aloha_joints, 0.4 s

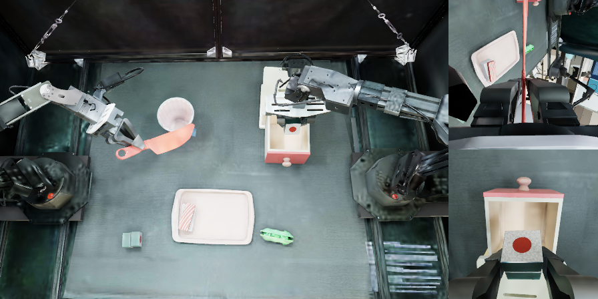R joints -27 -8 23 0 74 66, 133 -188 162, 2 -2 -100, 2 100 -2, 37. L joints 41 -34 46 -55 60 -11, 45 178 249, -29 -76 -58, -15 -56 81, 5. Camera -234 -24 1031, 32 1 -95, -1 -100 -1
[0.720, -0.593, 0.797, -0.967, 1.050, -0.193, 0.07, -0.469, -0.132, 0.395, -0.006, 1.293, 1.145, 0.57]

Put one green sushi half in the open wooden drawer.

[0.739, -0.629, 0.759, -0.890, 0.905, -0.859, 0.00, -0.485, -0.072, 0.555, 0.020, 1.071, 1.175, 0.00]
